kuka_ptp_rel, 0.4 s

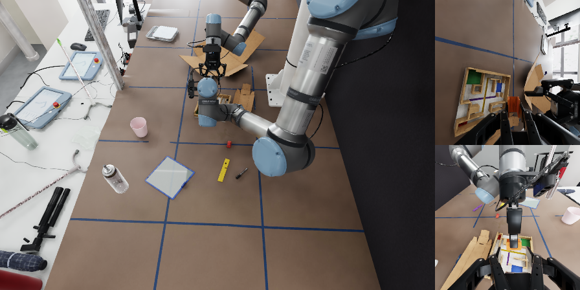R joints 30 -42 72 -31 119 1, 435 123 154, 0 71 -71, 100 0 0, 62. L joints -41 -112 -85 -164 -130 -89, 437 157 136, -1 -71 -70, 0 -70 71, 28. Camera 372 1111 1020, 2 -57 -82, -100 -3 -1

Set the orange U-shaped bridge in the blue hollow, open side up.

R: PTP_REL {A1 0.81, A2 -2.53, A3 2.63, A4 -0.10, A5 0.81, A6 0.00}
R: GRIP(62.1)
L: GRIP(0.2)
